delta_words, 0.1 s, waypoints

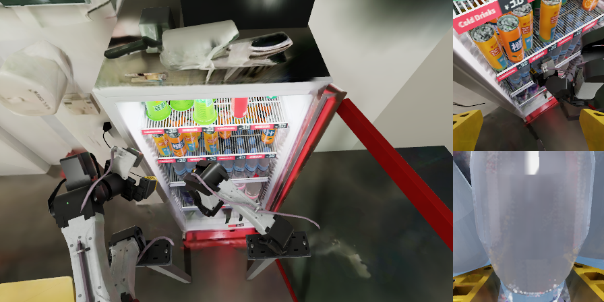R -106 998 526, 1 26 97, 100 1 -1, 54. L -256 631 324, 37 64 68, 87 2 -49, 85. Camera 852, 0 84 54, 100 0 0

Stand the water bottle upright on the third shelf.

R left 2 down 6 away 7 ccw 2 tipright 1 close 19 L right 0 tipaway 0 open 1
